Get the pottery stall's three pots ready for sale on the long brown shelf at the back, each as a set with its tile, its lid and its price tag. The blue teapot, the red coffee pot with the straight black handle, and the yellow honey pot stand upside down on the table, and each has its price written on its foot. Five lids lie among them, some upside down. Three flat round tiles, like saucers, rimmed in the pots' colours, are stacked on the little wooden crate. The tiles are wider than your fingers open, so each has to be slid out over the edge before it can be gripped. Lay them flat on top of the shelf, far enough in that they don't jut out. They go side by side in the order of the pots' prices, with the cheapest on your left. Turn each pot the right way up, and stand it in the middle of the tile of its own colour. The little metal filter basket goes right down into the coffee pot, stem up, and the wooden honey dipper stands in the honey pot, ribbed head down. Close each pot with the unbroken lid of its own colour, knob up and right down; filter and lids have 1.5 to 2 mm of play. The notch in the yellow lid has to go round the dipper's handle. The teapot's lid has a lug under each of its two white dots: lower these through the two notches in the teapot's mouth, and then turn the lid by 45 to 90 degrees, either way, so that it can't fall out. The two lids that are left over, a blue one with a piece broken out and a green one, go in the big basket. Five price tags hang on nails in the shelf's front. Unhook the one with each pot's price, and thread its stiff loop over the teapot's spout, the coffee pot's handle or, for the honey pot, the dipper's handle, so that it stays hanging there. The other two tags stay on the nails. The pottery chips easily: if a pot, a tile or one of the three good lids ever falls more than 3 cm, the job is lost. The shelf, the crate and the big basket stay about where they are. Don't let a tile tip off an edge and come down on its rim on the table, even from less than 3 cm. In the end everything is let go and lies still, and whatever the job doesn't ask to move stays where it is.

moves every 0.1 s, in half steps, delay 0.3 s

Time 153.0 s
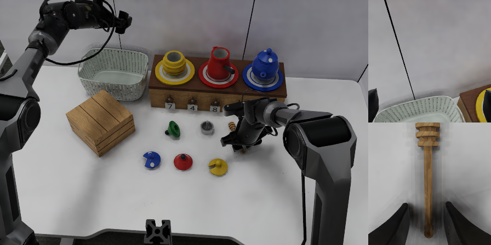C552 R535719399491597523596502527033 L447650462523558578595503470099

R502498500502500500468 L490500503
R502500500502500500483
R502500500500500500495
R502500500500500500495
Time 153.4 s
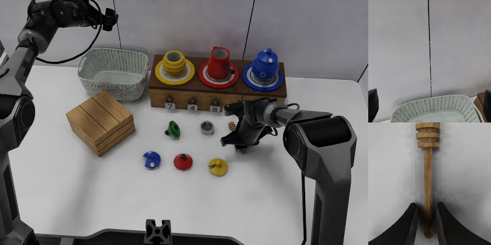C552 R534719399491597524596502527006 L441650464519558579596504474099

R502500500500500498495
hold
hold
R496478498500502502495
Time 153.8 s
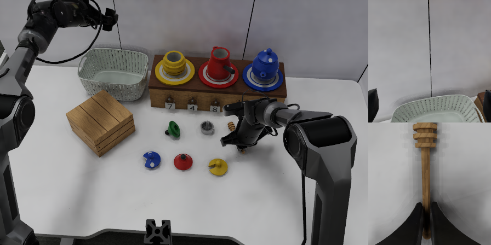C552 R535719399491597524596502527006 L441650464519558579596504474099

R492454499500504504495
R472432499501514514495
R452418501502524524495
R422406507506538538495
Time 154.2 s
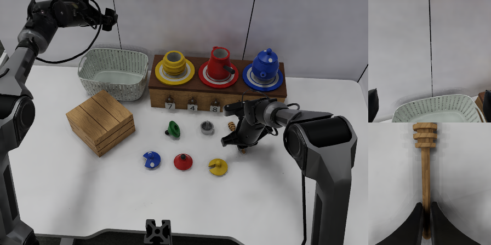C552 R535717399492597524596501528006 L440650464519558579596504474099

R401398513509546547495
R383392521509552555495
R378386528510556561495
R377384540512556565495
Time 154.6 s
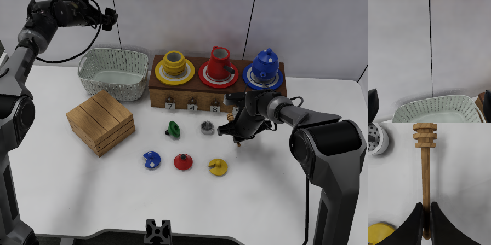C552 R528707399484595527598513514006 L440650464519558579596504474099

R381382554516556567495
R386382569519556569495
R391384577521554568495
R398388586523554570495
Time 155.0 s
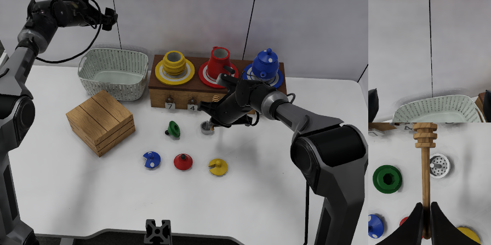C552 R507688406464584541587546482006 L440650464519558579596504474099

R402398592523552570495
R409412595523550570495
R415416596525548570495
R424420592527544572495
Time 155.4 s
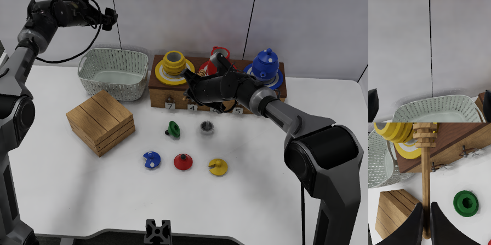C552 R493672418454565561561572468006 L440650464519558579596504474099

R430422587529542574495
R441428576531540575495
R448432567531538575495
R459440552529534576495
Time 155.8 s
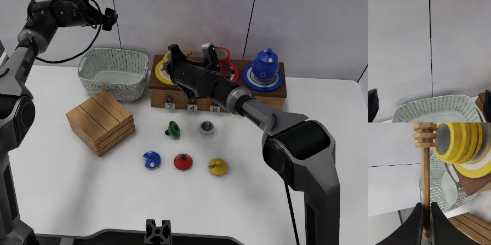C552 R481661435455539580521592467006 L440650464519558579596504474099

R468446541525534578495
R483454530520532581495
R494462521518532581495
R505474512509528577495
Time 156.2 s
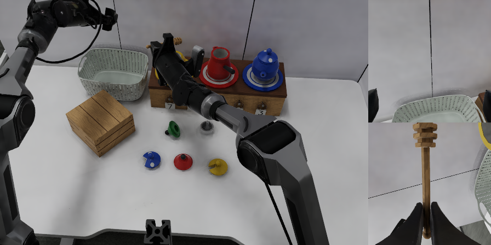C552 R475653446465509593477596482006 L440650464519558579596504474099

R513482505505526576495
R514488501498522568495
R514492499496518563495
R512494497493514555495
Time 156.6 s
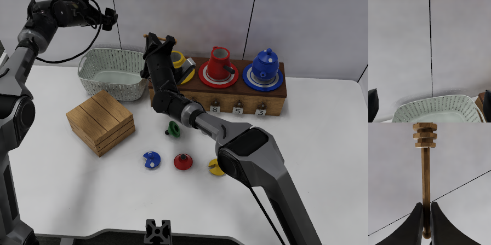C552 R476650450485490598434575498006 L440650464519558579596504474099

R508498495491512551495
R504498496490510543495
R501498494491506535495
R497494494496504522495
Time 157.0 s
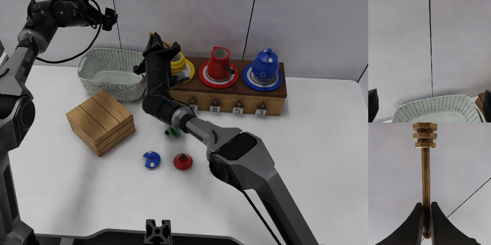C552 R480652450497491600416554502006 L440650464519558579596504474099

R496492496499502514495
R504506502501502508495
R511524507
R517542510
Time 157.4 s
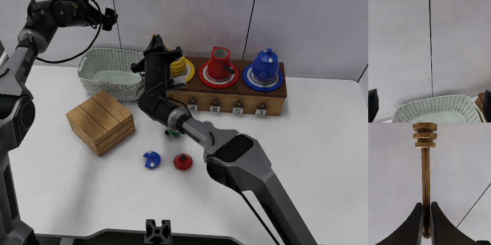C552 R482654450503496600408540504006 L440650464519558579596504474099

R517554512
R517550512
R513540511
R507526505
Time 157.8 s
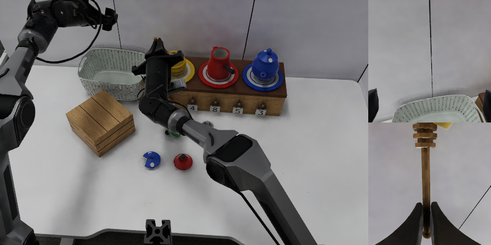C552 R483660451503497600408538504006 L440650464519558579596504474099

R502518502
R500506500
hold
hold
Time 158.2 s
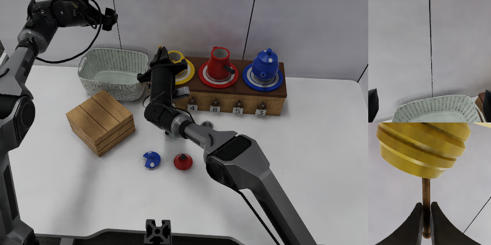C552 R485667452503497600408538504006 L440650464519558579596504474099

R500496500
R500496500
R500496500
R500496500
R500496500
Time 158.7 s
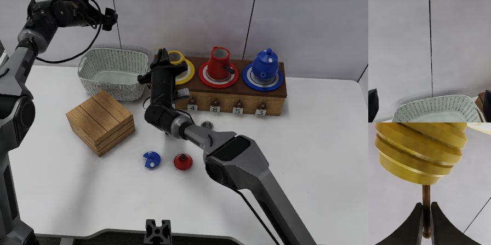C552 R485667452503497600408538504006 L440650464519558579596504474099

R500496500
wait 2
R500498500502500500533
R500498500502500500533
R500498500500500500523
R500500500500500500505
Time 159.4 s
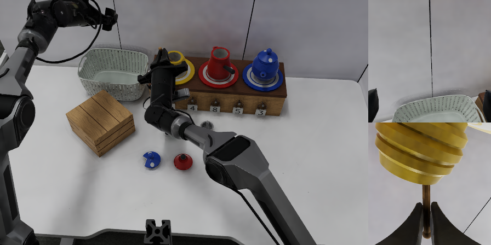C552 R485667452503496600408538504010 L440650464519558579596504474099

R496504474
R493506448498498500500
R496508434499496492500
R489498427500494484500
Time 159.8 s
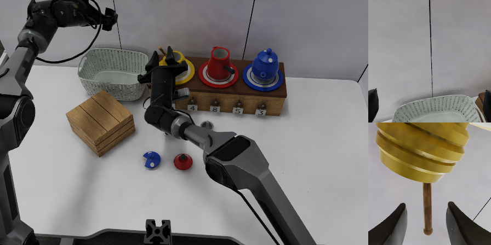C552 R486667451504495600408539505037 L440650464519558579596504474099

R492492440498492462500
R498494454497490442500
R498496462495488424500
R499502464494484416500
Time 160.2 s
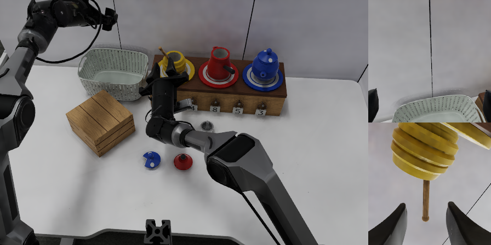C552 R485670442502497600411545503037 L440650464519558579596504474099

R496508462490480415500
R494512460490478413500
R500514462490478413500
R504516461490476413500
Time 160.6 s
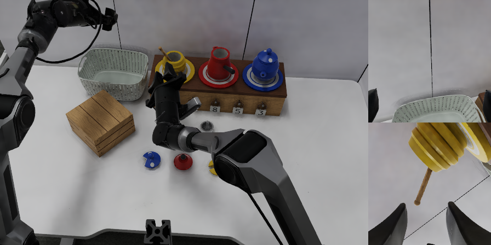C552 R484669436494501600435576495037 L440650464519558579596504474099

R508520461490474413500
R510522459492470412500
R514526458492468414500
R518528458494466414500
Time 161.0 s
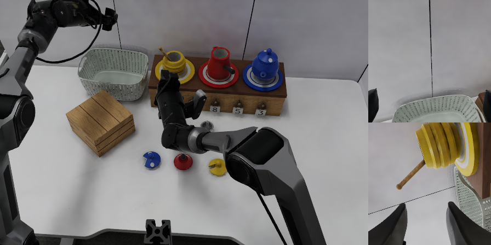C552 R482671430484512598478596484037 L440650464519558579596504474099

R524532458494464414500
R530534457496462416500
R538538458496460416500
R542540460498460418500
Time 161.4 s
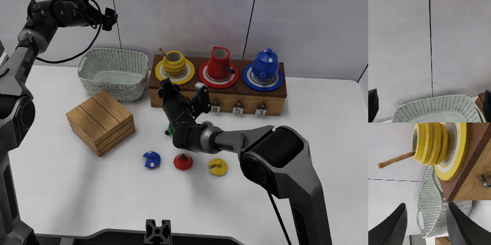C552 R482675423475526593527594481037 L440650464519558579596504474099

R553546461498458418500
R559550464500458418500
R571556467500458418500
R579558468500458418500
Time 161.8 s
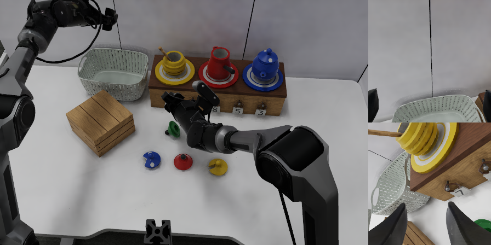C552 R487683417471540587569572490037 L440650464519558579596504474099

R584558470501462424500
R586558472499464430500
R570546477499472444500
R556536481498478458500
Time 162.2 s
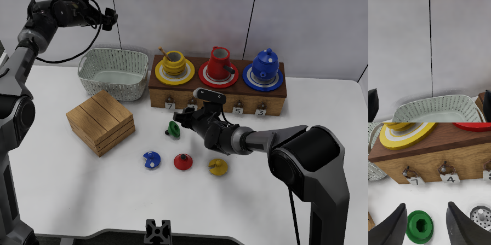C552 R501695411474554580595529512037 L440650464519558579596504474099

R531518485498486476500
R515508489497492488500
R505502491498496496500
R503502492
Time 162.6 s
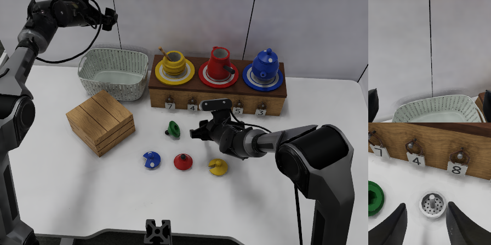C552 R511702408478560577597505524037 L440650464519558579596504474099

R503502492
R503502492
R501502492
R502502496
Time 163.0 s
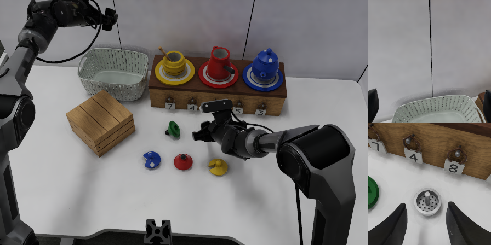C552 R512702408478561576597502526037 L440650464519558579596504474099

hold
hold
hold
hold
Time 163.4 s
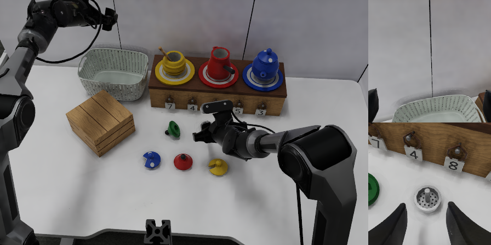C552 R512702407478561576596502526037 L440650464519558579596504474099

R497508508
R494514519
R491522531
R489528537
R489528535
R492520525
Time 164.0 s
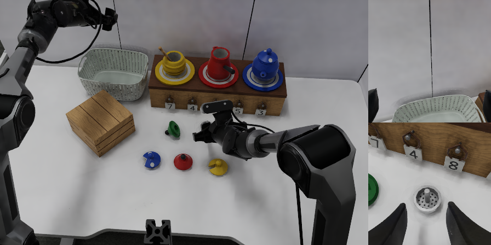C552 R512704408478562576596503526037 L440650464519558579596504474099

R492516523
R494516521
R494516521
R494516521
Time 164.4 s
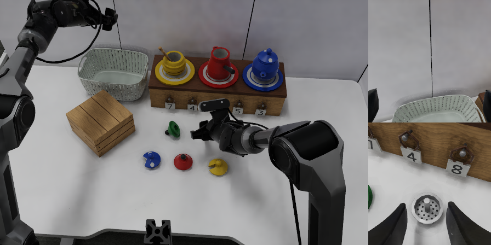C552 R511707412478562575596503526037 L440650464519558579596504474099

R496512518
R496512516
R496512516
R495510515
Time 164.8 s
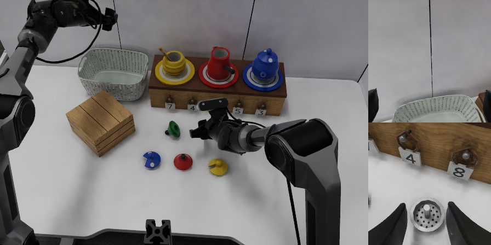C552 R510709414478562575596503526037 L440650464519558579596504474099

R495508511
R497506506
R497506506
R497504506
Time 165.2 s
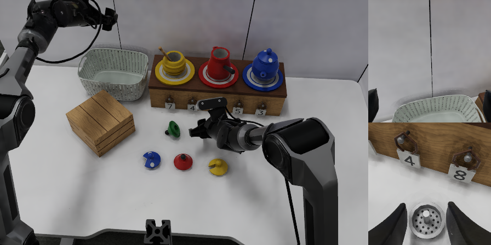C552 R510710416478562575596503526037 L440650464519558579596504474099

R497504506
R498504504
hold
hold
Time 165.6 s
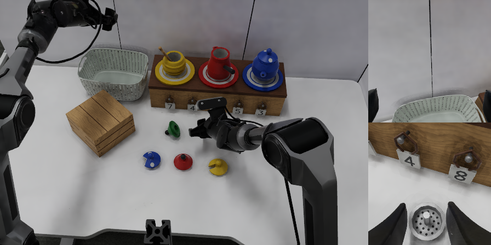C552 R510711416478562575596503526037 L440650464519558579596504474099

hold
hold
hold
R500498502502500500463
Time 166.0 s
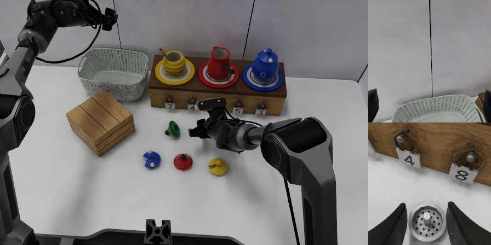C552 R510711416478562575596503526037 L440650464519558579596504474099

R500498500502500500463
R500498500502500500478
R500498500502500500494
R500500500502500500494
R500500500500500500494
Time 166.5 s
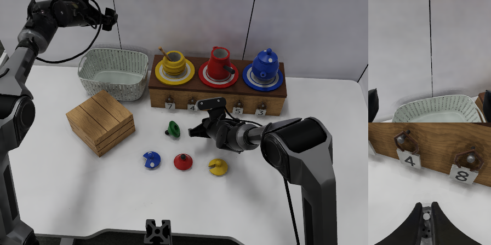C552 R510711417478562575596503526007 L440650464519558579596504474099

hold
hold
R502478498
R504456498
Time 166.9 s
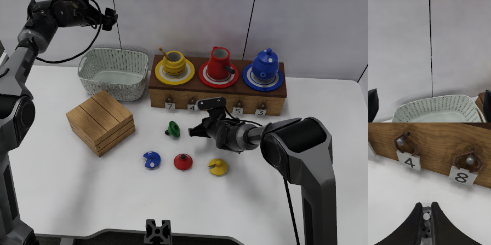C552 R510711417478561576596503526007 L440650464519558579596504474099

R504422500497494506494
R504396502495490513494
R503368508494484517494
R501350512492480519494
R497350530493484515494
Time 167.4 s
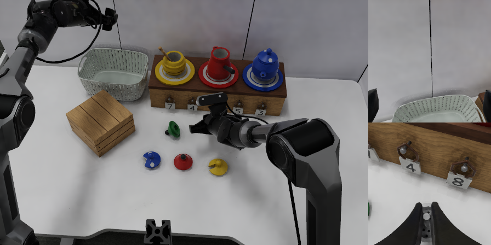C552 R510705416476562575596504527007 L440650464519558579596504474099

R494360545495492511494
R508386566500502500494
R524406580501510492494
R548432580502514484494
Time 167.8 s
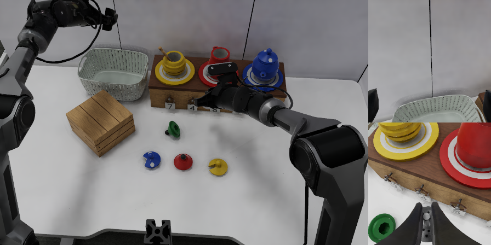C552 R509678422463561570592515536007 L440650464519558579596504474099

R565452570500518482494
R563468550500514484494
R556476535499512486494
R534486517499506492494
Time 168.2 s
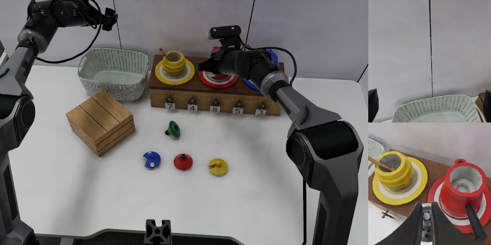C552 R514664436470560574595509531007 L440650464519558579596504474099

R517494506
R506496501
R504496500
R504496500
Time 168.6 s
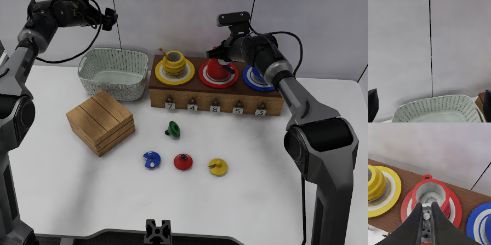C552 R521662441477562575596503527007 L440650464519558579596504474099

R504496500
R504494500
R504496500
hold
hold
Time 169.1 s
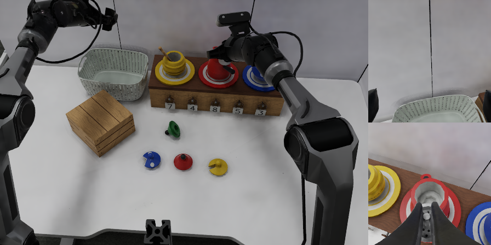C552 R521662441477562575596503527007 L440650464519558579596504474099

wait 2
R497498510
R494496521
R491498537
R490506547
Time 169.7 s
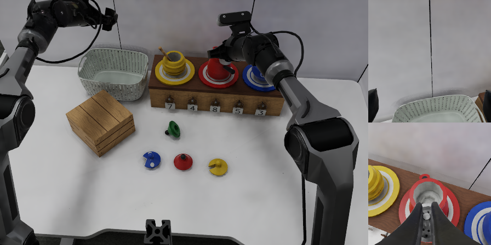C552 R521662441477562575596503526007 L440650464519558579596504474099

R490510545
R491512537
R494510521
R495506509
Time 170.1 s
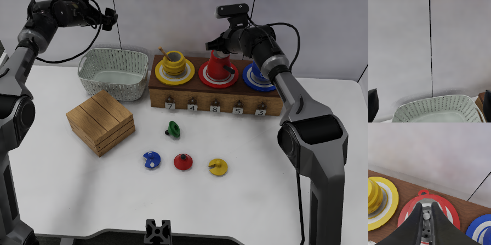C552 R520660447478561576597503526007 L440650464519558579596504474099

R496504502
R496504500
R496510500
R496516500
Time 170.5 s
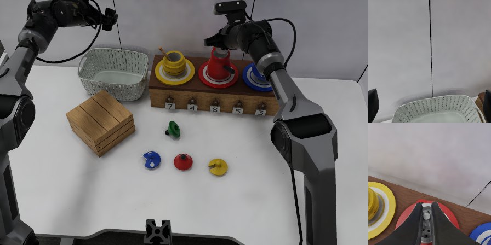C552 R519661451478562576597503526007 L440650464519558579596504474099

R496526500
R496534500
R496534502
R496530502
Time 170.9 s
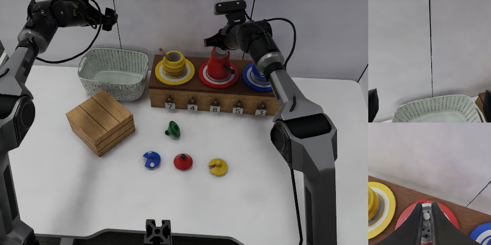C552 R519662451478562575597503526007 L440650464519558579596504474099

R498524502
R498522502
R498520500
R500520500
